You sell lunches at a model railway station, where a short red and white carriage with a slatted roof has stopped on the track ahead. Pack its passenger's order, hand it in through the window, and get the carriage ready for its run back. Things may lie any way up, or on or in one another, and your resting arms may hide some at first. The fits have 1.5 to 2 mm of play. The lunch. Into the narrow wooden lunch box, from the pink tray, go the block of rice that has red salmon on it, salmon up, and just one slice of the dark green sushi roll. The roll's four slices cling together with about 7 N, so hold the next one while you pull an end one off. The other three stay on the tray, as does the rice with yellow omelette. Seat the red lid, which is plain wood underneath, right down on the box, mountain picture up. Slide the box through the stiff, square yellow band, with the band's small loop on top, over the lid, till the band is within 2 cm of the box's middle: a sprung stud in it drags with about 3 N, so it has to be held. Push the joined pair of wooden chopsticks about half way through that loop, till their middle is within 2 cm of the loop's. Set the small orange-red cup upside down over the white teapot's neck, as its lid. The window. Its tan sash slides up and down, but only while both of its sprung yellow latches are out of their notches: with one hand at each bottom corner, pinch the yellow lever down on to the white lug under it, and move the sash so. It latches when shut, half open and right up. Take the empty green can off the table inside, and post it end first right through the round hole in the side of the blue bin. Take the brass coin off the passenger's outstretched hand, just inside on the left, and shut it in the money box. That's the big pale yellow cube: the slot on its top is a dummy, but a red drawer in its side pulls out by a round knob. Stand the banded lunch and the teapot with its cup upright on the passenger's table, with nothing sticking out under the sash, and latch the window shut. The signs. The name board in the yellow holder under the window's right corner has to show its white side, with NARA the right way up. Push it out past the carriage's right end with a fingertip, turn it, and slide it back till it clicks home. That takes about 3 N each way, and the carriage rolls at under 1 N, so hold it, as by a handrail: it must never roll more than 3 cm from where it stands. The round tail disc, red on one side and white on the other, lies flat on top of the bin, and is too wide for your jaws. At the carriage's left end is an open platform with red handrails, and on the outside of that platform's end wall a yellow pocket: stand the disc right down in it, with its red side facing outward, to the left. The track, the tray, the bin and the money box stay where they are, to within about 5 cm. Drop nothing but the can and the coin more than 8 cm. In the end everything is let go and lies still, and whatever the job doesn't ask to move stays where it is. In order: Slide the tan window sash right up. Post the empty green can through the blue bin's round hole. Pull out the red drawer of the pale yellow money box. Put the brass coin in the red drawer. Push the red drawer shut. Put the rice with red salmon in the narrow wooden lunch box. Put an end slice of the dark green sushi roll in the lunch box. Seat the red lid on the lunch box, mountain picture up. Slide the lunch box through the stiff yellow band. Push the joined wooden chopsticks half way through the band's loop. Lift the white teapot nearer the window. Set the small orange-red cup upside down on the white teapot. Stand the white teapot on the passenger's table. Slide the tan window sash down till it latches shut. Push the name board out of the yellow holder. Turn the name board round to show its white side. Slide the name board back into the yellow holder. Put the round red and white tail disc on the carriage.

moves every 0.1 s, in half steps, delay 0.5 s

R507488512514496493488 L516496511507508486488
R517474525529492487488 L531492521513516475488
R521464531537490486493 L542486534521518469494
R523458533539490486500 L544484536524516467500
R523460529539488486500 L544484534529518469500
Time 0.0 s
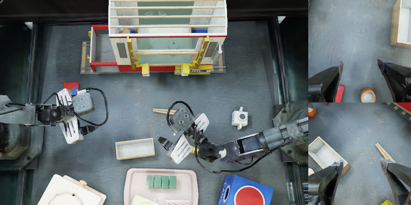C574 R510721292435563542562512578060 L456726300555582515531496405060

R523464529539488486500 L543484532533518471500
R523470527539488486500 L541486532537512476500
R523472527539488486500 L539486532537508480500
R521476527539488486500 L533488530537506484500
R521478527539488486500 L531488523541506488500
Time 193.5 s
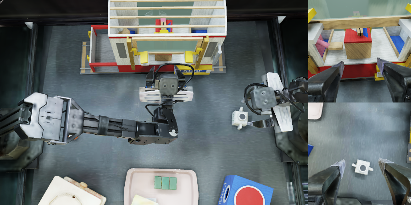C574 R566705300444583493483497599054 L510715336500526597600498501058

R510530504507464488500 L467498478496542490500
R508528502506462490500 L467502476492542490500
R508526504506462490500 L465504474486542489500
R508528506506462490500 L465508472484542489500
R510528506509462488500 L459510474480538489500
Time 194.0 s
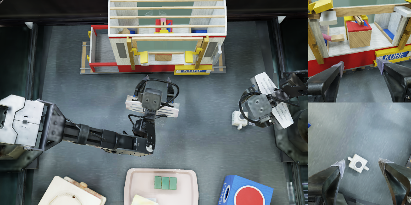C574 R568711301453587485457492590054 L506715329519523595598495482058

R510528506509464488500 L457512478474536489500
R510528504509462488500 L455512482472532491500
R510528500508460490500 L453516482468528493500
R510528500508458490500 L449520480466526494500
R510528500509458488500 L449520478464524494500
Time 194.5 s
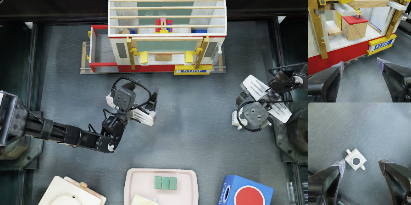C574 R569718302468592478429492570054 L498716323553526581585481451058

R510528502508458490500 L445522477462520498500
R510528502510458490500 L445522475462518500500
R510528502511460488500 L441524473462514504500
R510528502509458488500 L437528473462512508500
R508518500506472492500 L431530469461510514500
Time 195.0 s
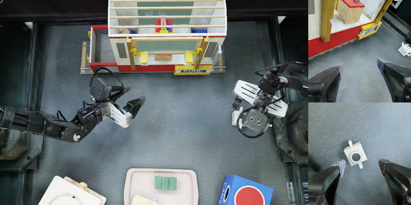C574 R571725304482596477411494545054 L489717317573537558568458440058

R506508498502488496500 L425534469461508520500
R504500498 L422534464465506526500
R504498498 L420536464469504531500
R504498496 L441530473477502523500
R504498498 L439530473479502525500
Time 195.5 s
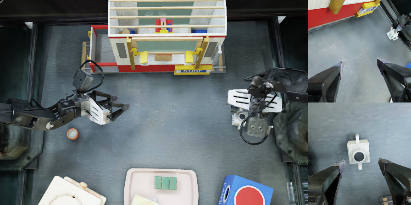C574 R572731305496598481401499516054 L478720310579550534561439449058

R504498498 L431532469479502531500
R502498496 L445526477483500527500
R502500498 L441530477490502534500
R502500498 L435530473492504540500
L431528469500508544500
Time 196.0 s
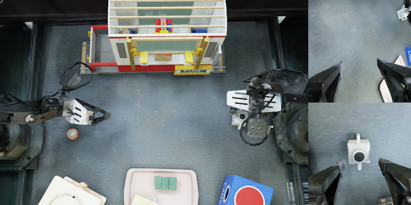C574 R572732306497598481401500513054 L465723303573566518567437461058

L437522469506514544500
L447518472514518543500
L455514478518518537500
L473508487515514525500
L478508489517514521500
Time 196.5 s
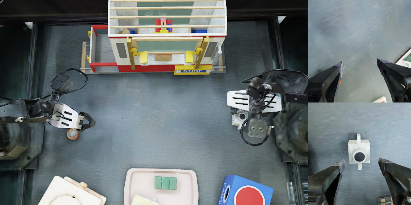C574 R572731305497598481401500512054 L452727297557582508579448468058

L478510491517512519500
L481508487517516519500
L488506491513512515500
L490504494511508513500
L488506493511508513500
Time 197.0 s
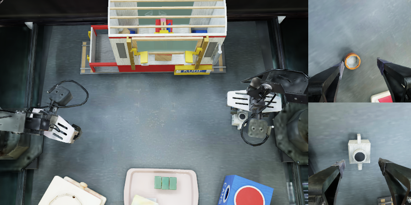C574 R572731305497598481401500512054 L439731291533594512586475455058

L488506491511510513500
L486506491513510513500
L486506493513508513500
L490506496510506510500
L496504498504502508500
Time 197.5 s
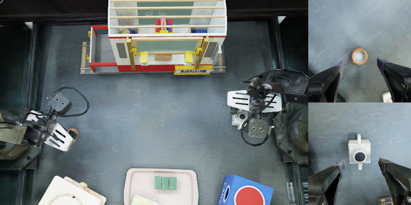C574 R572731305497598481401500512054 L436732289526594520583488445058

L498504500502500506500
hold
L498504500
hold
hold
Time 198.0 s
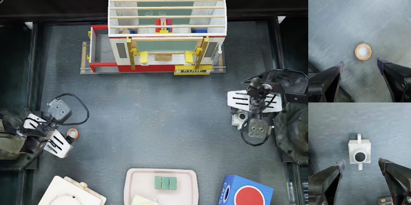C574 R572731305497598481401500512054 L433732288523594525579497439058

hold
hold
hold
hold
hold
R506530492 L504502496500500500492
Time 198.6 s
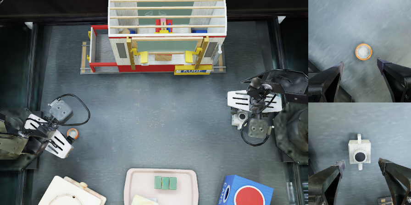C574 R572731305497598481401500512054 L433733288521594526580499440058

R517556487498500498500 L506506492500500500492
R513548487 L506504492500500498495
R507542486 L502514500500498500500
R503542488 L498526506
R502532492 L499538512
R502516494 L497542516
R502506496 L493534514
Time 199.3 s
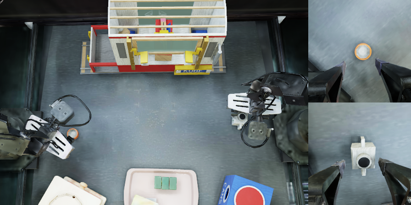C574 R574736304497598481401500513054 L433733288520594526580500440051

R502504496 L493528512
R502502496 L493528512
R502502496 L493526512
R500502496 L491524512
L489520512
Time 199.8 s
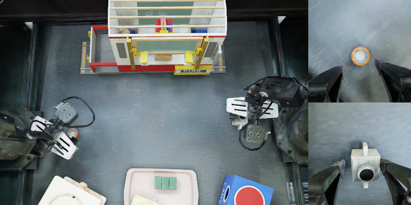C574 R574742303497598481401500513054 L435738288521594526580499440051

R496498502 L492512506
R490494506502500502500 L496506502
R488494507 L500502500500500500500
R488494507
R488494507
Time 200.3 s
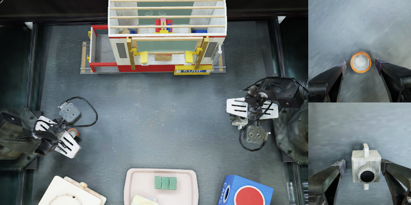C574 R574743303498598481401501513054 L436743289521594526580499439051

R488494507
R490496506
R490494508
R490494506
R492496506
R494498504
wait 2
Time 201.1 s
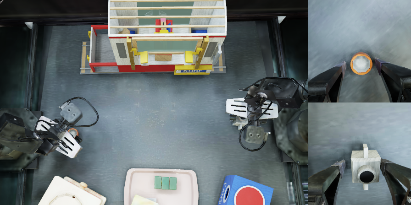C574 R574743303498598481401501512054 L436743289520594526580499440051

hold
hold
R500500500500500500460 L496500500502500502460
R502500500500500500460 L498500500502500502460
R500500500500500500460 L498500500500500502464
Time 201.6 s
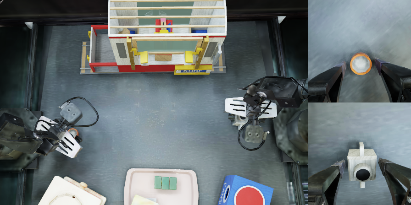C574 R573742303498598481401500512054 L437743289521594526580499440051

R500500500500500500460 L500500498500500500467
R500500500500500500460 L498502500500500500467
L500500500500502500467
R492468502500502500490 L500460500
R480436503500506502490 L500420500
R456440508500516502490 L504434498
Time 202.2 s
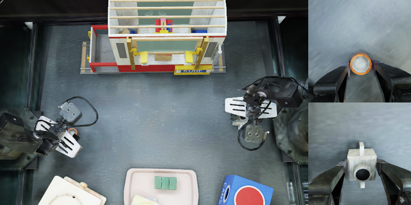C574 R573742304498598481401500512042 L436743289520594526580499440034

R433460513500524502490 L506466496
R444482509502518500490 L506486494
R440494507500518500490 L508492496
R430500509500524500490 L510492494
R428500509500524500490 L510492496
R423502511500524502490 L506496496
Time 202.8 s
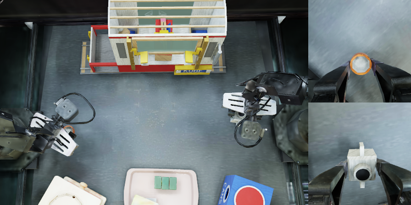C574 R568734305496598481402500520042 L435735290519594527580501440034

R419502510500526502490 L504498498
R423500511500524502490
R421500510500524502490
R417498510500526502490
R423498511500526502490
